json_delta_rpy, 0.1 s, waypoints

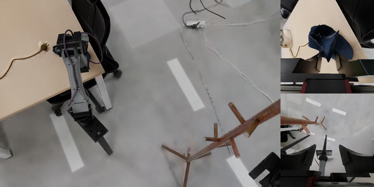R 275 -356 533, 49 0 -87, 0 -100 0, 87. L 216 724 95, 27 83 -49, 71 -51 -48, 46. Camera -48 -97 1416, 25 26 -93, 72 -70 0

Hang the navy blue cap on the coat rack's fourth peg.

{"left": {"position": {"x": -0.5, "y": -1.2, "z": -0.8}, "rotation": {"roll": 0.0, "pitch": 0.1, "yaw": 0.1}, "grip": 0.00}}
